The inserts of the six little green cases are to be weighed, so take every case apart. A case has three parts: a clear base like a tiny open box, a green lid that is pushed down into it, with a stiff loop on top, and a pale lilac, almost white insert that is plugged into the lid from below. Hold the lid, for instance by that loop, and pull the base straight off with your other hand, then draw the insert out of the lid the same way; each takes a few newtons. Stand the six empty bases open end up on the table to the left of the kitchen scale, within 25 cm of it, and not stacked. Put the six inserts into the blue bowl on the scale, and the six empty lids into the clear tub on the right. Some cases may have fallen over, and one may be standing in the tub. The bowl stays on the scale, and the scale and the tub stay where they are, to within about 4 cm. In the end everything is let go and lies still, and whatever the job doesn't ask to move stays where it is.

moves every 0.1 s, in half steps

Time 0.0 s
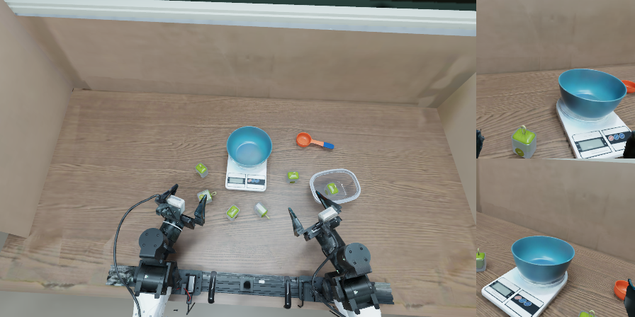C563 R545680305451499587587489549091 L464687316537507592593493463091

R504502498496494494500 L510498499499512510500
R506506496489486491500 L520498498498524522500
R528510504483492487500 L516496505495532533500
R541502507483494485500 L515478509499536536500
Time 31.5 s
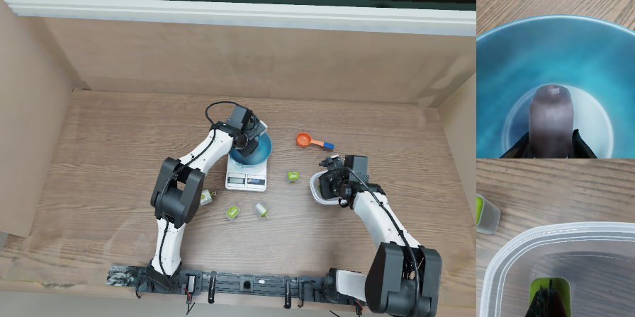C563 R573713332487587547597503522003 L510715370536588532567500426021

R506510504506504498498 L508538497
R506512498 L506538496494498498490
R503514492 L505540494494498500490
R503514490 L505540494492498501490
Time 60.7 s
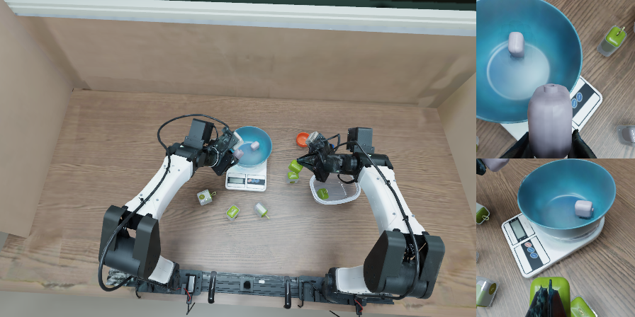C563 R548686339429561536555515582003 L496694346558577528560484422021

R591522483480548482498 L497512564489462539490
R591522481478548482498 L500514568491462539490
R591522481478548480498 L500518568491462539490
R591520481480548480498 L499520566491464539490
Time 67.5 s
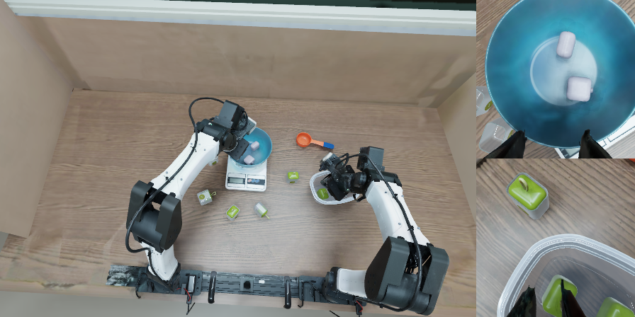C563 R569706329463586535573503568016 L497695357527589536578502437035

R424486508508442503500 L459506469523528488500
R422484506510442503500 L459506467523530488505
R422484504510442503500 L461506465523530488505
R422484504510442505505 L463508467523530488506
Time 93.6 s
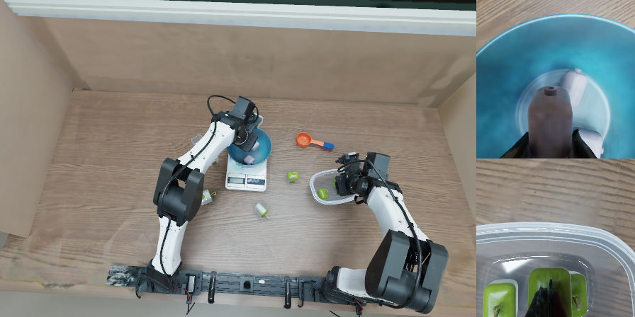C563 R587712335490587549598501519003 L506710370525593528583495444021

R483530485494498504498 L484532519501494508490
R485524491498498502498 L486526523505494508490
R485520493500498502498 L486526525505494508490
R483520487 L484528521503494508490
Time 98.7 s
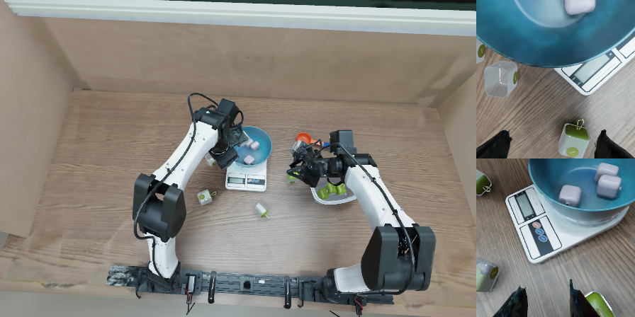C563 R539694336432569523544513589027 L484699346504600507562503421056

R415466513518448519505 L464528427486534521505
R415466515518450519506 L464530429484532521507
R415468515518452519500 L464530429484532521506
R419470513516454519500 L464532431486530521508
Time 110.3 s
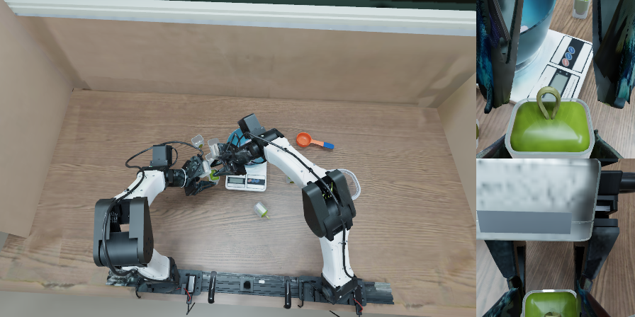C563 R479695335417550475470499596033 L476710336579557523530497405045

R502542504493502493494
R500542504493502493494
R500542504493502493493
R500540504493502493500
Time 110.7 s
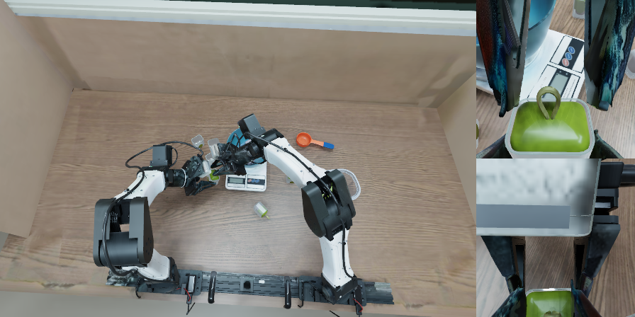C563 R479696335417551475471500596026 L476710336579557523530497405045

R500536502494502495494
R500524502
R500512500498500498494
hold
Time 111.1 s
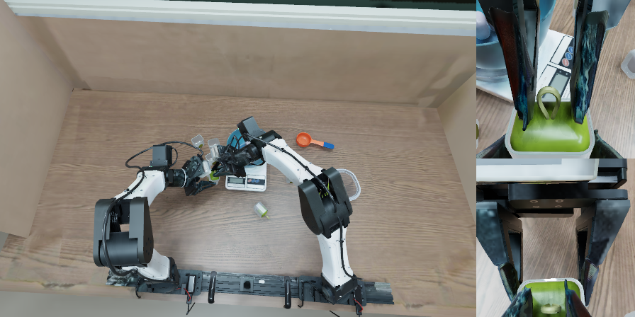C563 R479700335418552474472503596019 L476710336579557523530497405045

R500500500500500500481
R500498500500500500483
R500498500500500500492
R500498500500500500492
R500498500500500500492
R496470504506500505492 L498510496496498502490
R495448506511498509492 L495520492494498504490
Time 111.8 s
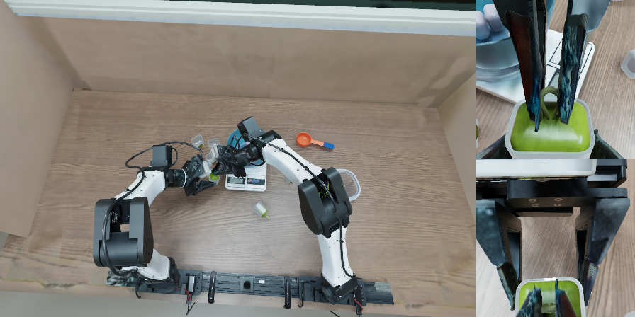C563 R479700336419552474472503596009 L476710336579557523530497405045

R493442509511498511492 L493522493492498505490
R497432512511500513492 L489528493491496507490
R503422518511500515492 L485534491489496509490
R506412520511500515492 L483538491491496509490
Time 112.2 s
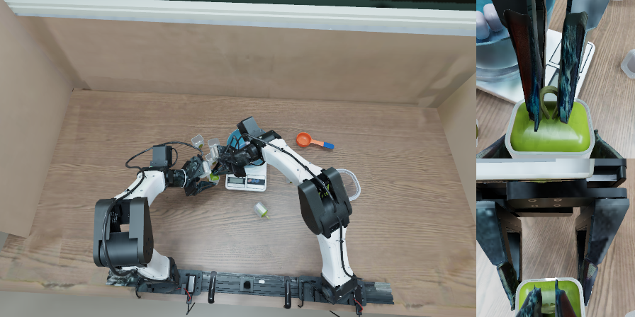C563 R479700335419552474472504596009 L476711336579557523530497405045

R503406518513498515492 L479540492493498509490
R503404518513498517492 L477540494495498508490
R505416516513498515492 L484532495496500506490
R509424511511498513492 L483528491494500504490
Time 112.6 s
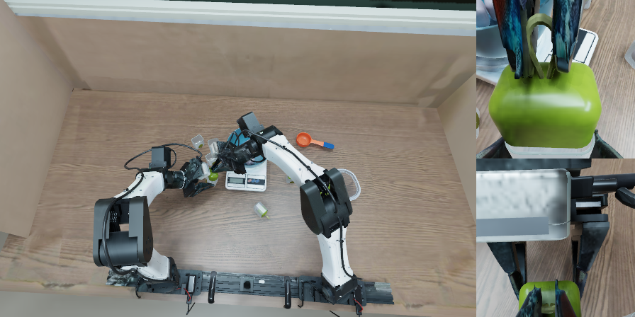C563 R479695336418551473471504596009 L474713335577559524531499405045

R511428507511498511492 L479526492494500502490
R510428505509498509492 L477526490492498501490
R510430505509498509492 L477526490492500501490
R509430509511500511492 L483524489492500501490
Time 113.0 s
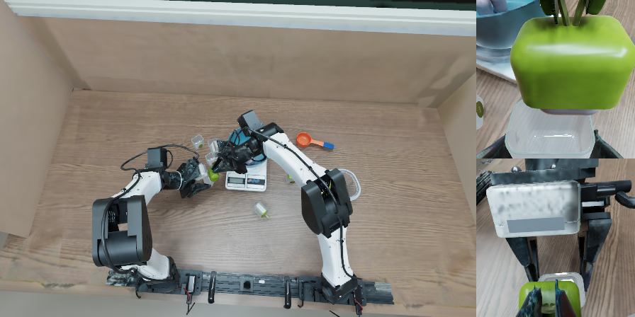C563 R479693335419551471470507595009 L471714335576560524532498405045

R507438511513500511492 L489522491494500500490
R507440511513500511492 L494518495
R507440511513500511492 L496518494
R507440511513500511492 L496516494
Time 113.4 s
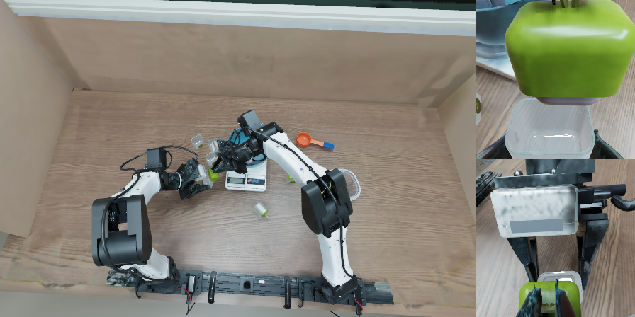C563 R480692335419551471470507595009 L471714334576560524532498405045

R507442511513500511492 L496516494
R505448510513500511492 L496516494
R502462504509500507492 L498512496
R500482500 L500506498
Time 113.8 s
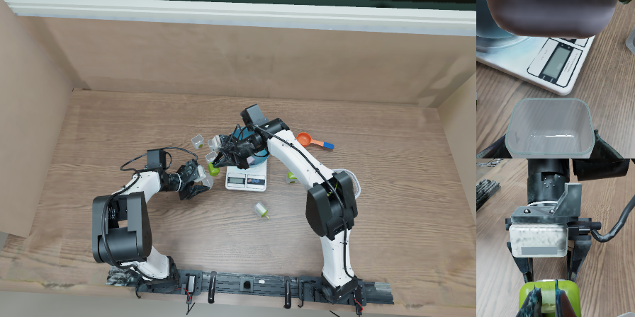C563 R480685336417549474470501595009 L470716334576561523532496405045

hold
R500506502
R500506502
R500506502
R500506502
R500506502
R500506502
R500506502
R500504502
R500506500
R500504500
R500504500
R500504500
R500504500
R500504500
R500504500
R500504500
R500504500 L496496494504494498490
R500504500 L493490491507488493490
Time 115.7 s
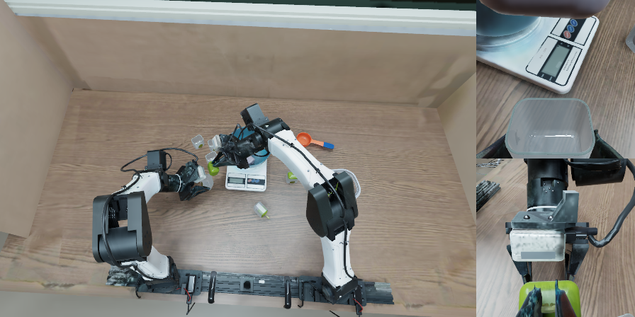C563 R480685336417549474470500595009 L470717333576560524533496406044

R506510498496506498492 L491490487513478487490
R514514495492512497492 L491480491517470483490
R523520490481526493492 L504496494500466472490
R527508490477536492492 L514516499481464463490
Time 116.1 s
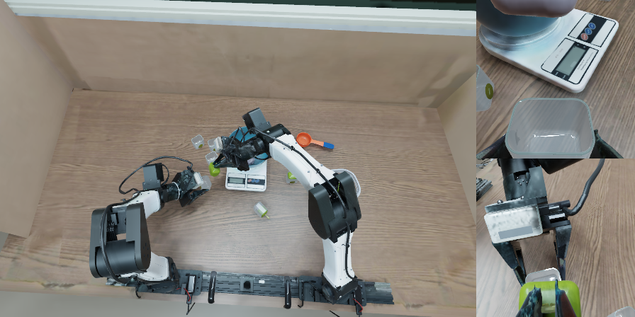C563 R481689337415548479477501597009 L469718334574552542546507411044

R531500489471544488492 L520532522477468460490
R531502491465548485492 L525546536477474462490
R532510495463552485492 L528544548487482467490
R534516499463554487492 L528536554496488472490
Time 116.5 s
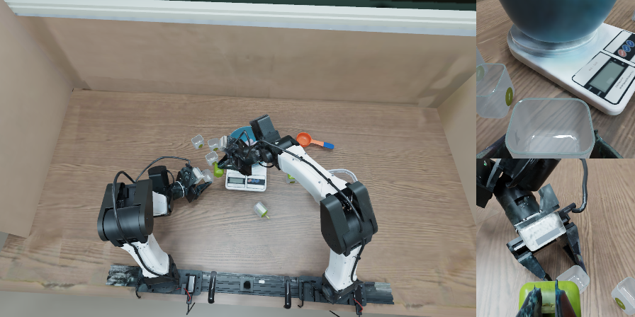C563 R485688336414550493498512599009 L470725343575539553558502418044

R532516495465558487492 L521534542496492480490
R530516494467558487492 L517530537499496486490
R530514494469560488492 L510518529503498492490
R532514497471560490492 L510512521
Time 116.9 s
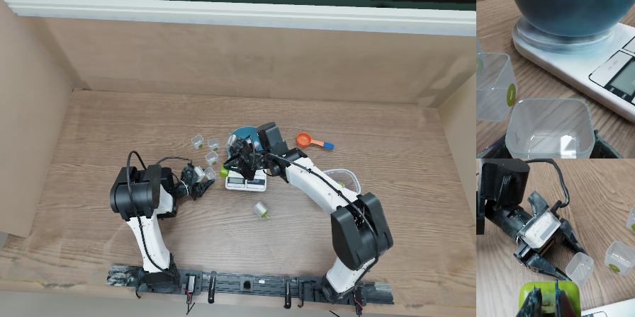C563 R489690337416554510527523594009 L472731347576534556560499420044

R530516496471560490492 L507502513502500498529
R530516496471558490492 L509500509500500498529
R530514498473558492492 L496484494504500500524
R532510499477560492492 L483462483508502499500
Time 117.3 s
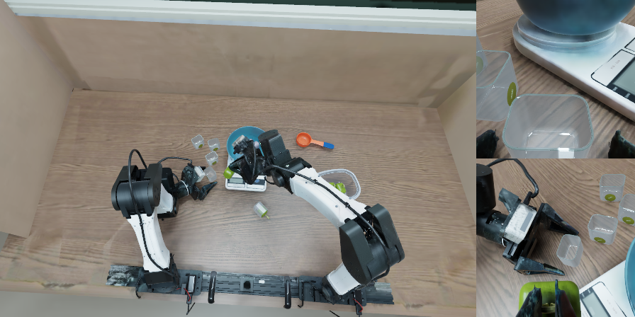C563 R493691337424559526552533579009 L472732347576534555560497420072

R528502502479558494492 L474440474508502499500
R524494504484556495492 L464414477512502499500
R526498502484550495492 L477402484514502497500
R528506498483546493492 L489402487514502495500
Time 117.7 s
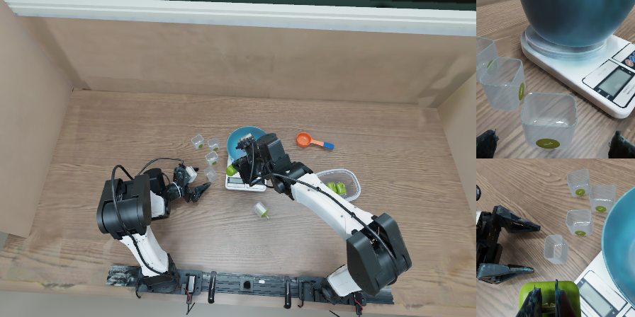C563 R496690339432563539570537562009 L467722343575534556561494421072

R528516494483536493492 L524420478509506493500
R523518492487530493492 L550436470507508493500
R519514490492520495492 L567448464503508492494
R513510489494512495492 L575448464503506492494
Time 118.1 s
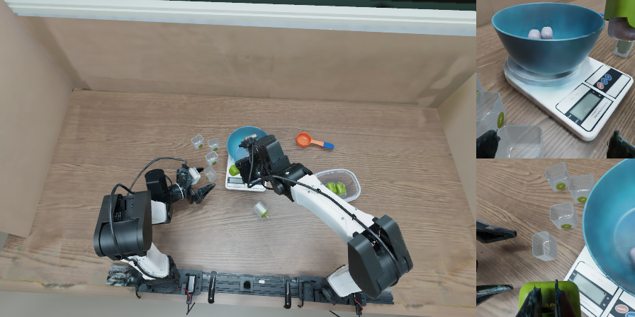C563 R498691339439566543577539550009 L474713337579529554557496418068

R509508487496506496492 L570448468505504494492
R505504488 L566448473505502494495
R505502488 L563454481505500494500
R505504488 L557460487505498494500
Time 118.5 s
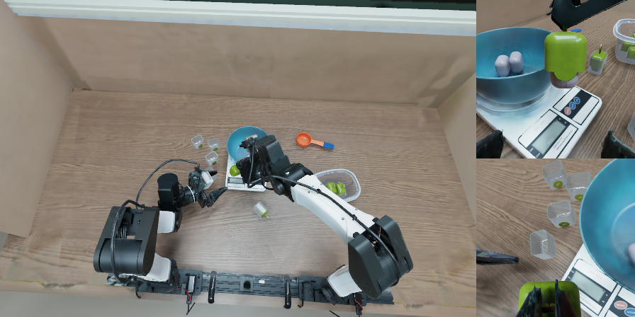C563 R499691339439567543578539548009 L486707332583525550552498415063

R505504488 L544470494502496496500
R501504492 L533480507502494496500
R502504496 L527482516504494498500
L526488520
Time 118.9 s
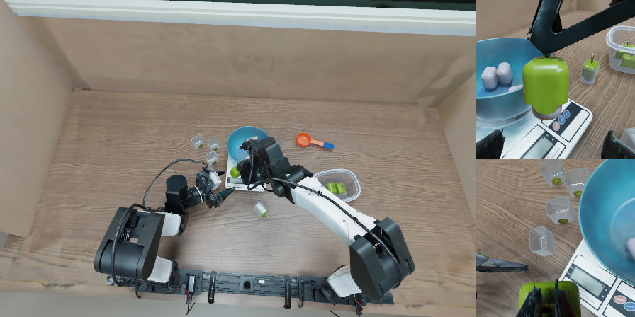C563 R499692338441568543579539548009 L491705331583525550552497415063

L522492524
L520484528504496498500
L520482526506498498500
L518480523506498498500
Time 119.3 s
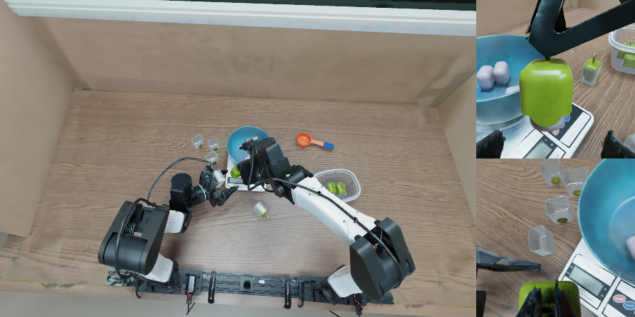C563 R499692338441568544579539548009 L494706333583526550552497415063

L516486519506498498500
L516490519504496498500
L513492517
L511486517
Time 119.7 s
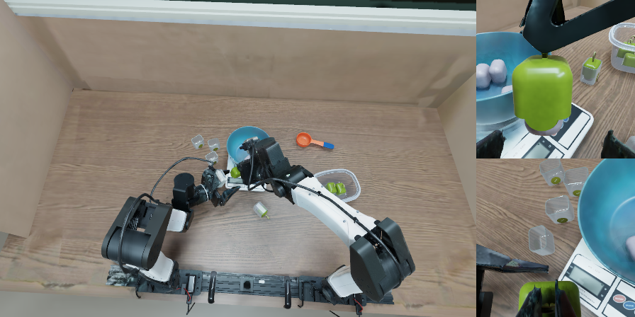C563 R499692338441568544579539548009 L495708333583526549552496415063

L509480517506498498500
L509480515506498498500
L509482513506498498500
L509482511506498498500
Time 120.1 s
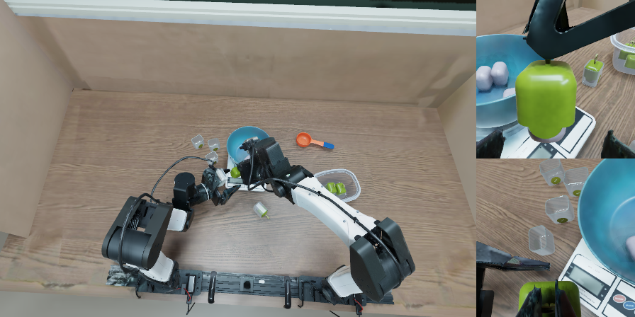C563 R499692338441568544579539548009 L495707334583526550553496415063

L505486510
L503490508
L502494504
L502496502
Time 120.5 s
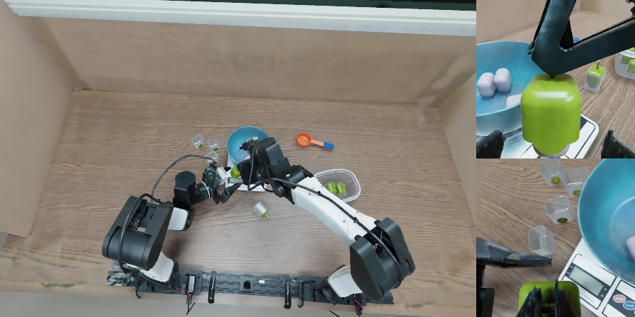C563 R499692338441568544579539548009 L496705335583524551553497415063

hold
hold
hold
L500498500500500500460
L500500500500500500460
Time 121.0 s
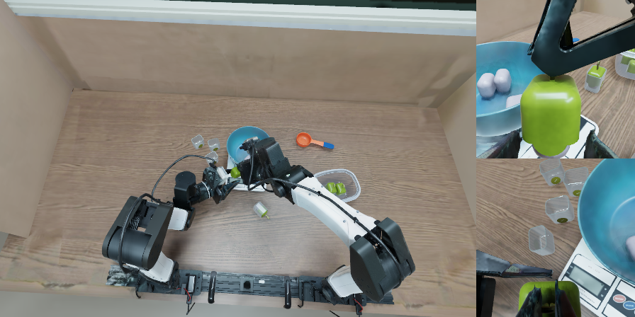C563 R499692338441568544579539548009 L496705335582524551553497415032

L500498500500500500460
L500500500500500500477
L500500500500500500480
L500500500500500500480
L500500500500500500480
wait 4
R501472512508504503492 L495520492492500503490
R504444522517506507492 L491542483484498503490
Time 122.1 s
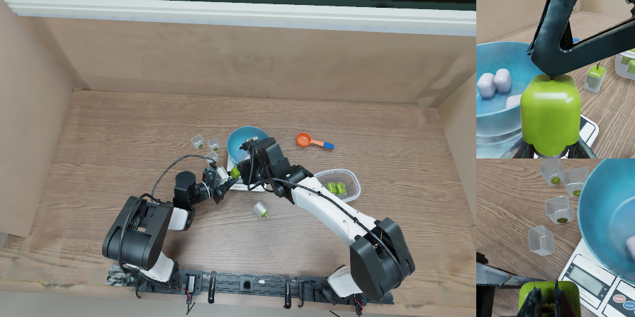C563 R499692338441568544579539548009 L496705335582524551553497415021

R506428528519506509492 L487550483482496505490
R509416531521506508492 L482560481478494506490
R511402533521504510492 L480562478478496506490
R509404533517502509492 L482548479484496505490
